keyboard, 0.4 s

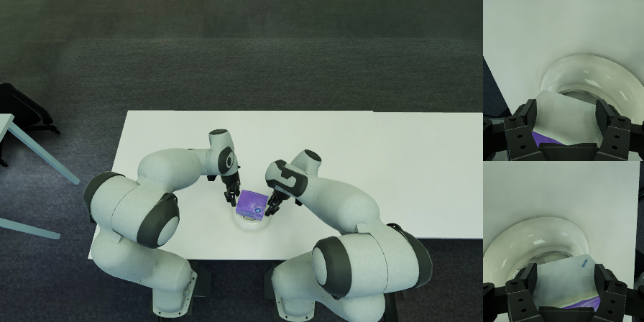R 111 1065 349, -41 86 -30, -25 -42 -87, 56. L -30 1066 391, 18 86 -47, 26 43 87, 56. Camera 1172, 0 88 48, 100 0 0

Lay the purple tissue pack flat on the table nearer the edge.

R> a39 s3 q3 L> a41 s11 q3
